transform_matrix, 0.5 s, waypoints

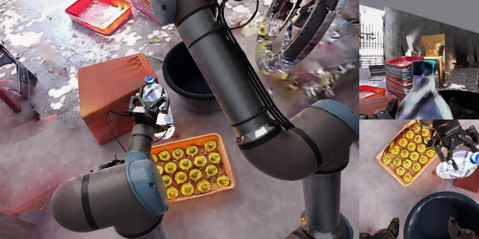R 614 -150 500, 0 0 -100, 74 67 0, 76. L 643 45 316, 95 -31 1, -31 -95 0, 78. Camera -6 0 1062, 55 -3 -84, -20 -98 -9
right matrix: -0.672 0.741 0.000 0.614 0.741 0.672 -0.002 -0.150 -0.002 -0.001 -1.000 0.500; gripper: 0.076
left matrix: -0.007 -0.312 0.950 0.643 0.001 -0.950 -0.312 0.045 1.000 -0.001 0.006 0.316; gripper: 0.078

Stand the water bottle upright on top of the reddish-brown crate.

right matrix: -0.671 0.741 0.002 0.614 0.741 0.671 -0.001 -0.152 -0.002 0.001 -1.000 0.501; gripper: 0.075
left matrix: -0.005 -0.291 0.957 0.680 -0.006 -0.957 -0.291 0.061 1.000 -0.008 0.002 0.495; gripper: 0.039
